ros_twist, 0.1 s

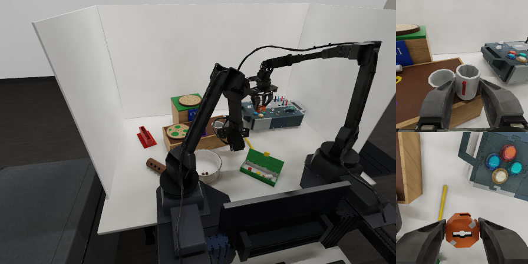R 372 -165 187, 0 0 -100, 22 -98 0, 44. L 345 -5 118, 96 -20 -18, -20 -98 0, 37. Camera -402 323 664, 79 -17 -59, -21 -98 0

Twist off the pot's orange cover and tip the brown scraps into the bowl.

right_twist: {linear: {x: 0.000, y: 0.000, z: 0.000}, angular: {x: 0.00, y: 0.00, z: 0.00}}
right_gripper: {position: 0.000}
left_twist: {linear: {x: 0.005, y: -0.002, z: -0.031}, angular: {x: 0.00, y: 0.00, z: 0.00}}
left_gripper: {position: 0.000}
